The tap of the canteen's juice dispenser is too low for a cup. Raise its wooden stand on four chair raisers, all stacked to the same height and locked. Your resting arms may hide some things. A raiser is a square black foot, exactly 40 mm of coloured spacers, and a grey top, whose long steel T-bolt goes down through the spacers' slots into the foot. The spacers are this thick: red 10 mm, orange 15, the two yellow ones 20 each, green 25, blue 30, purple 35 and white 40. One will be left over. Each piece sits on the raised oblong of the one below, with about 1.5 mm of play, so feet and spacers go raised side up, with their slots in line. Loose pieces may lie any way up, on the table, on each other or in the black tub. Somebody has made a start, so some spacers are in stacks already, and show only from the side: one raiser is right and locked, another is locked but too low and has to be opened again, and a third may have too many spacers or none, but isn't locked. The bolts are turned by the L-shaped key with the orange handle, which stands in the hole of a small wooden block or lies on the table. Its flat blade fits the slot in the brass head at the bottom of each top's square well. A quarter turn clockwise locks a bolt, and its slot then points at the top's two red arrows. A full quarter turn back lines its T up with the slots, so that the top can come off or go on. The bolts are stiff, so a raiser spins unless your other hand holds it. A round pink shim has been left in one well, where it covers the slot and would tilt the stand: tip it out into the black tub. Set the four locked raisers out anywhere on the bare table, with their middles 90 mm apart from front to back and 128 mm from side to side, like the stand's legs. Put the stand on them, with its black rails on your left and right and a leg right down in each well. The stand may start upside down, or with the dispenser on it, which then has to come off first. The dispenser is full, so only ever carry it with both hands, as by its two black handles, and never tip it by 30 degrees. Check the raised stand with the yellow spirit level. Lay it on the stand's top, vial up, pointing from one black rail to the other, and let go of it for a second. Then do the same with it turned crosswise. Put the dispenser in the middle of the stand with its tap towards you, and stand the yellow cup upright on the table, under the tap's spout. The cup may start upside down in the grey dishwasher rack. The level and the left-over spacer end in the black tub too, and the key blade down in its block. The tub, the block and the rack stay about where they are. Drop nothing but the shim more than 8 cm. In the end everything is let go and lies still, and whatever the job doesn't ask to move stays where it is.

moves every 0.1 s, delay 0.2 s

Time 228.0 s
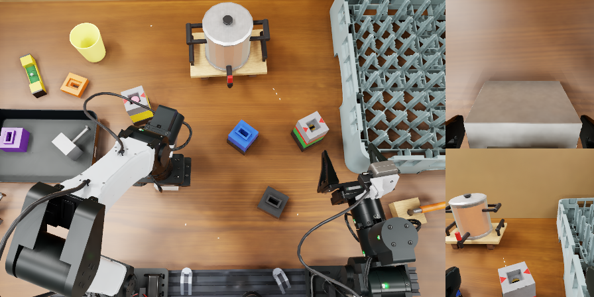C572 R559675309481504598598508519093 L464720302501600500600499501083

L501498502
L501498502
L501498502
L501499502501500499460
L501499502501500499460
L500499501501500500480
L500499500500500500490
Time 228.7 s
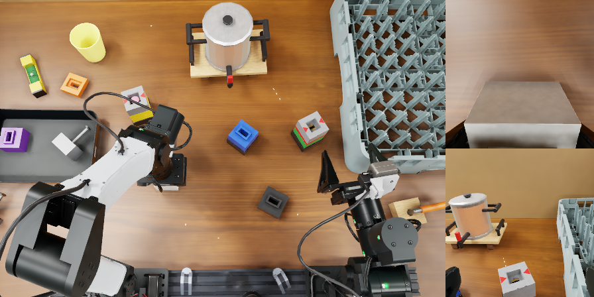C572 R559675309481504598598508519093 L464720302501600500600499501052

L500499501501500500490
L501499501501500500490
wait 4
R505484508497502500500 L503484505503500499490
R510468516494504500500 L505469510505501498490
R525469537494508500500 L516458509506504497490
R536476554498512500500 L526455506506507497490
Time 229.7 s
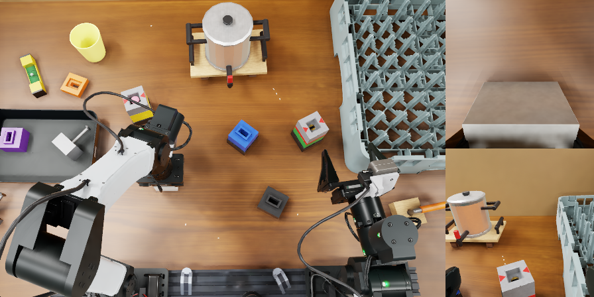C572 R560674311483511598598509516093 L464717302500600499600500502053

R546493554499515500500 L548465492502513498490
R550496546501517500500 L565473484500516499490
R551487514506519499500 L573479480500516500490
R549483489507521498500 L571484480499513500490
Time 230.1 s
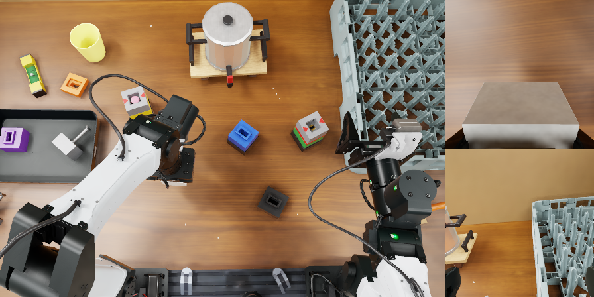C572 R574670329499512599600510500093 L477704301502600502599498487053

R535488484507516498500 L567497478498512502490
R521502489504510499500 L567506478497512502490
R510511496500505500500 L566518479498512502490
R506511498498503501500 L565524481499511501490
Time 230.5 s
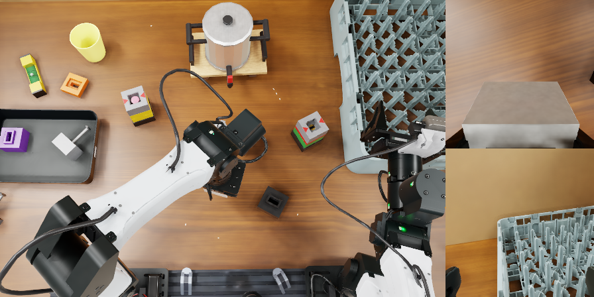C572 R586665326516502599598508484093 L505701293502600500594499467053

R505506499499503501500 L557523484500510500490
R505504499 L552519488500509499490
R504504499 L535512491500507499490
R504504499 L524508494500505499490
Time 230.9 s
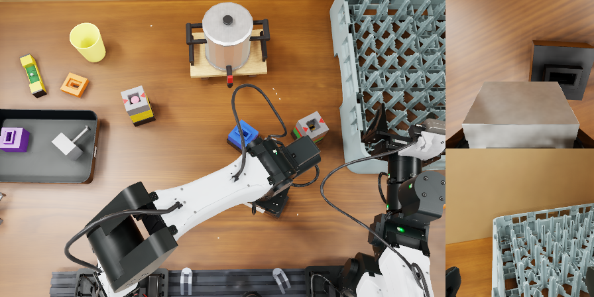C572 R586666326516503599598508483093 L521707289500600499590499456053

R503503499 L512505496500503500490
R502503499 L508504498
R501501499 L505504498
L504505498
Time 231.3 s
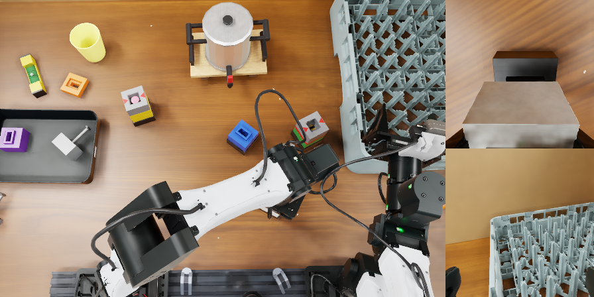C572 R587667326518504598598508482093 L526708288501600500589499454053

L504505498
L503504498
L503502499
L502500500
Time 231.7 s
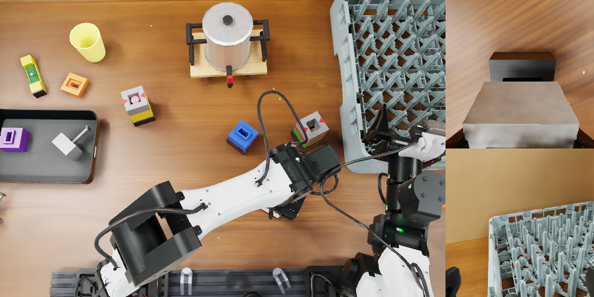C572 R587667326519504598598509481093 L527709287500600499588499453053

hold
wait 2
L501502503501499499490
L501503507
L500503507501499498490
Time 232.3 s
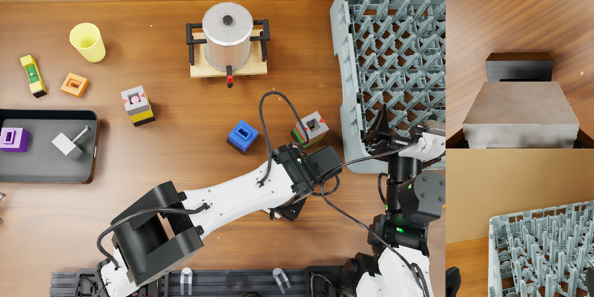C572 R587668326519504598598509481093 L528709288502600500588498453053

L499503506
L498502504
L495503502
L495503502
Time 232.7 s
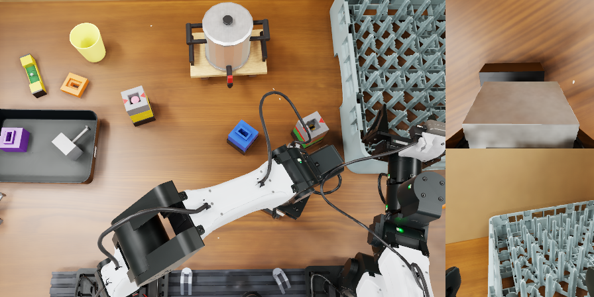C572 R587668326519504598598509481093 L529709289504600501588497453053

L495503502
L495503502
L495503502
L495503502
L495503502
L495502501
L496502500
L497503499
L497502499
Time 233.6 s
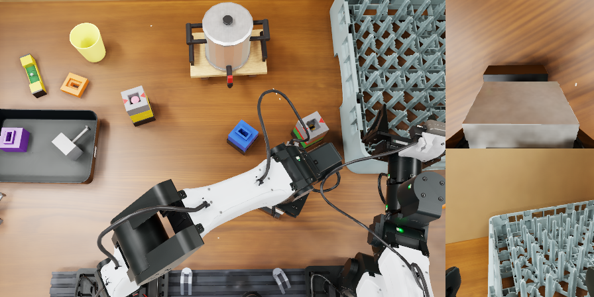C572 R587668326519504598598509481093 L529709290504600501588497453053

L498502499
L499501499
hold
hold
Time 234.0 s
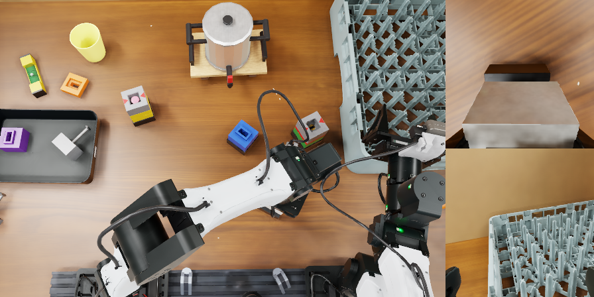C572 R587668326519504598598509481093 L528710289504600501588497453053

L499503499
L498505499499499501490
L498506499499499502490
L499506500
L499507500499499502490
L499508499499499502490
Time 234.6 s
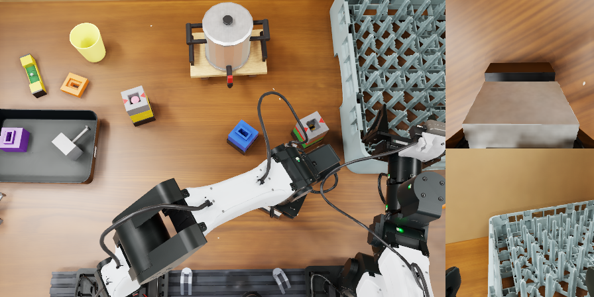C572 R587668326519504598598509481093 L527712289502600500588498453053

L500506500
L501504500
hold
hold
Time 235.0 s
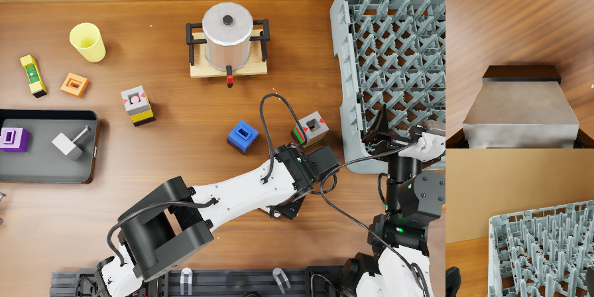C572 R587668326519504598598509481093 L527714289500600499588500453053

hold
hold
hold
hold
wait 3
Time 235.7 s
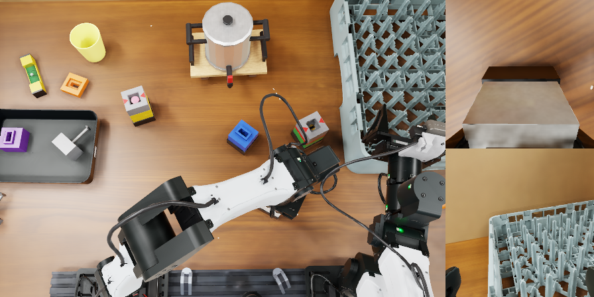C572 R587668326519504598598509481093 L527714289500600499588499453053

L500500500499500500540
L500500500499500501540
L501499500500500500523
L501496501
L502495501
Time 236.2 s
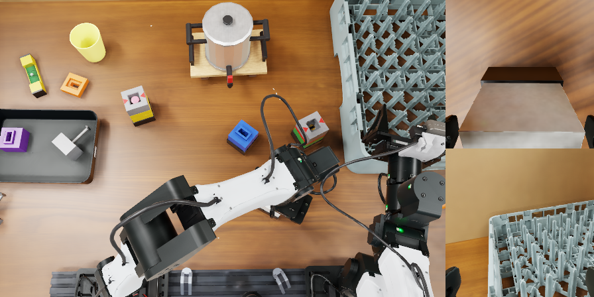C572 R587668326519504598598509481093 L527715288499600498588500453091

L502495501
L505478503501500497500
L509461505502500495500
L510453506503500495500
L508451505503500494500
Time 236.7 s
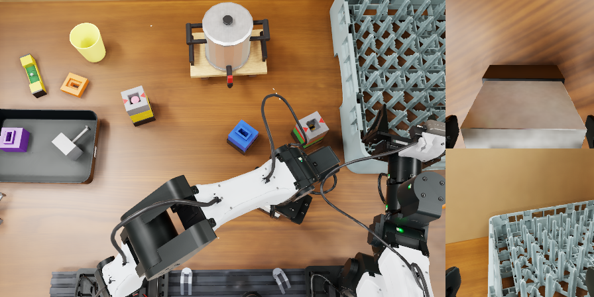C572 R587668326519504598598509481093 L527711289498600497589501454091

L504460504502500496500
L501469502502500497500
L504478515505504495500
L508482527509508491500
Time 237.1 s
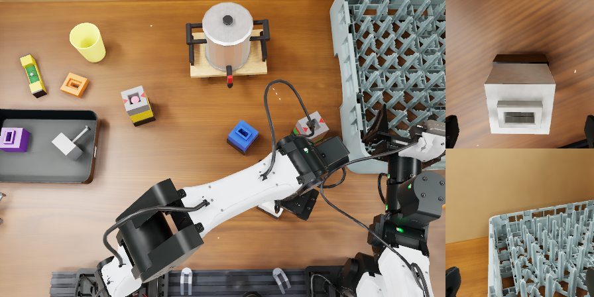C572 R587668326519504598598509481093 L528702289498600498589500454091

L514480542513514487491
L517477551516520486491
L518475552518524486495
L519476552518526486500
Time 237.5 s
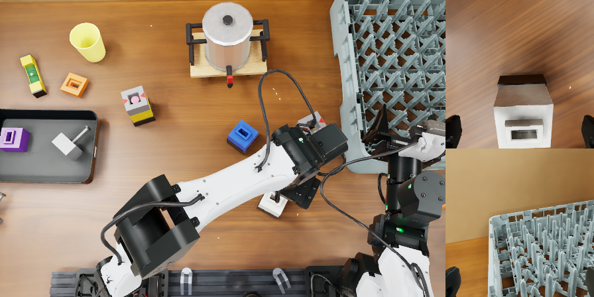C572 R587668326519504598598509481093 L532701302511599507583495445083

L519478550518528487500
L520478549518529487500
L521480542517527488500
L520485534515526490500
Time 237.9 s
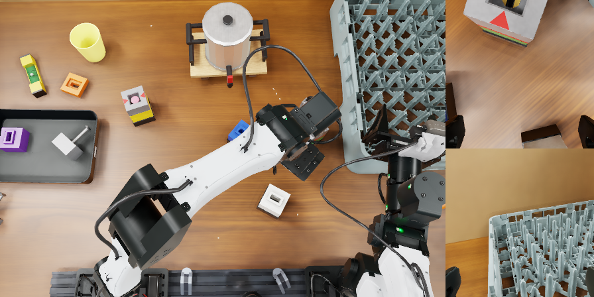C572 R587668326519504598598509481093 L537696317528594520571494429083

L517491522511522493500
L515494514508519495500
L511496507505514497500
L509496504504510498500
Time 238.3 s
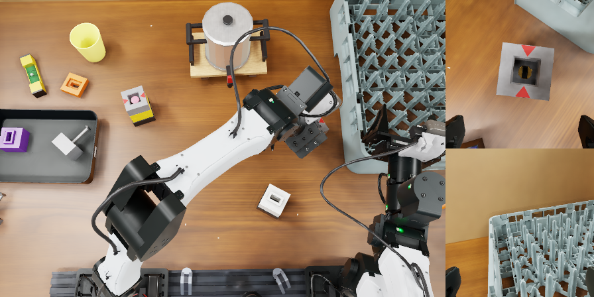C572 R587668326519504598598509481093 L542692327541588525554499416083

L507497503503506498500
L506497503502504498500
L504498503501503499500
L504498502501503499500
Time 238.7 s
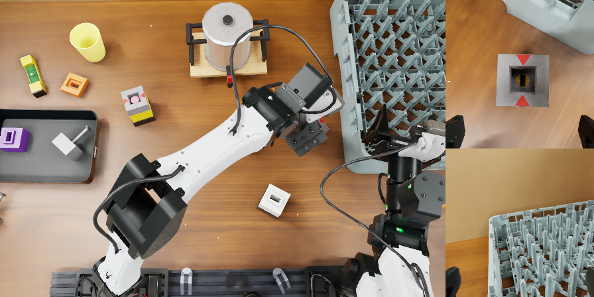C572 R587668326519504598598509481093 L543692327543587524550499413083

L503499502
hold
hold
hold
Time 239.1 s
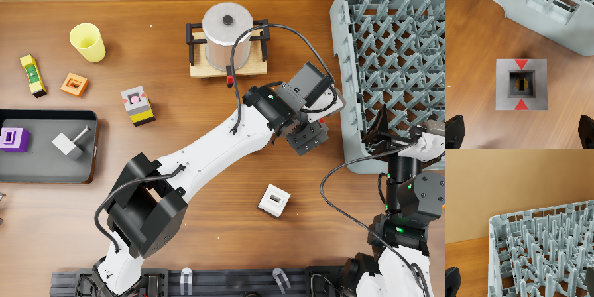C572 R587668326519504598598509481093 L543691327544586524548500412083

hold
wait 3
L504518500499499501500
L507537500498499503500
L510545501497498503500
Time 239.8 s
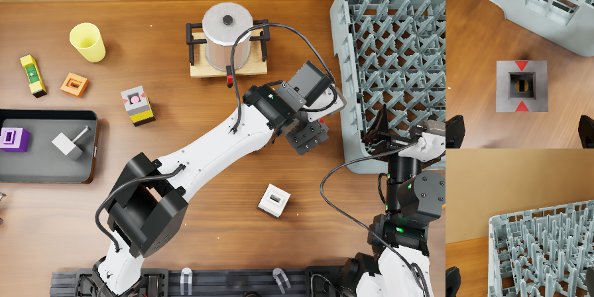C572 R587668326519504598598509481093 L544691329546585525548500412083

L511546501497498504500
L509533501498498502500
L509520501
L508507500501498500500
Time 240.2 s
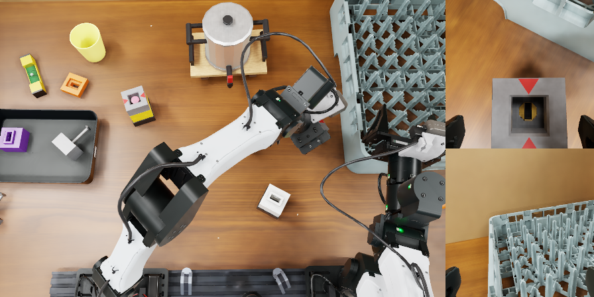C572 R587668326519504598598509481093 L548706332544587523548499412083

L508500500
L506499498
L505500496
L503502495
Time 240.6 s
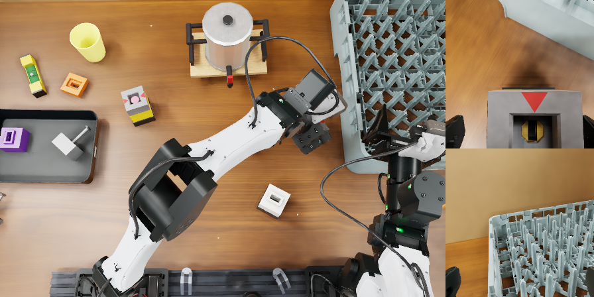C572 R587668326519504598598509481093 L550706333545586525548499413083

L503502495
L503502495
L503502495
L503502495
L501501497
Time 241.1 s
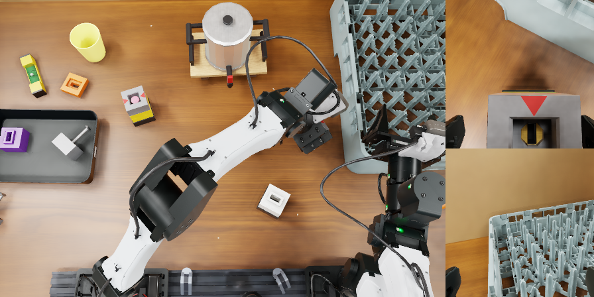C572 R587668326519504598598509481093 L550706333545586525549500413083

hold
hold
hold
L499501500500500500460
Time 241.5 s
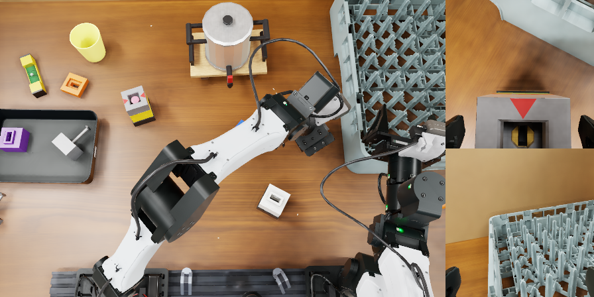C572 R587668326519504598598509481093 L551706332544586525550500413083

L499501500500500500460
L499501500500500500480
L499501500500500500490
L499501500500500500490
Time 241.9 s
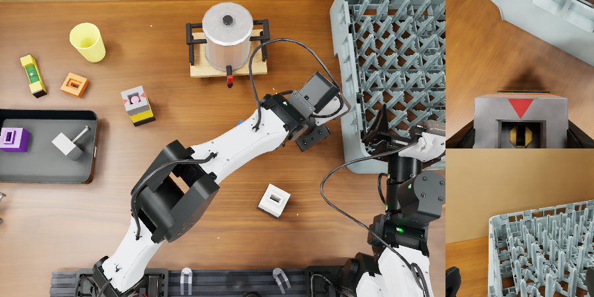C572 R587668326519504598598509481093 L551706332544586525550500413053

L499501499500500500490
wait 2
L499502499
L498501499
L498501499
L498501499
L498501499
L498501499
L498501499
L498501499
L499501499
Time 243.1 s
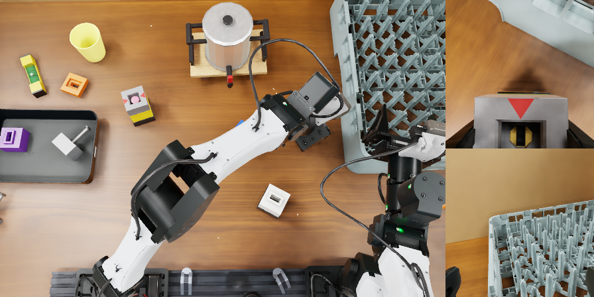C572 R587668326519504598598509481093 L551706332545586526550500413053

L498501499
hold
L500483500501500499490
L502464501502500498490
L492451497502497498490
L486438495503493496490
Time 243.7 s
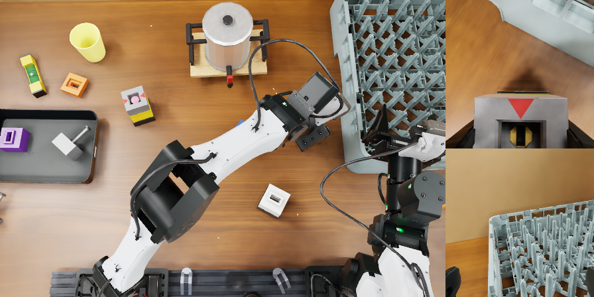C572 R587668326519504598598509481093 L550706331543587524550500413053

L472428493505482494490
L459424490505473493490
L453422491506466492490
L454423495507462491490
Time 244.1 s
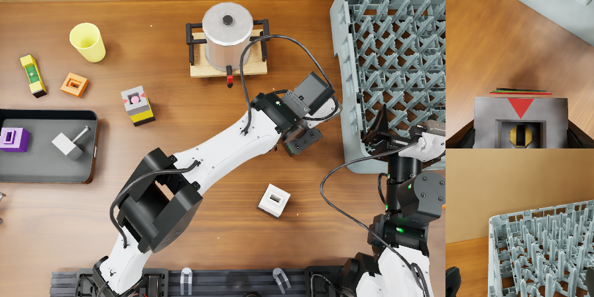C572 R587668326519504598598509481093 L539697325536590526560499420053

L453433493507461492490
L451442490506460494490
L451461482505460495490
L452475478505460495490
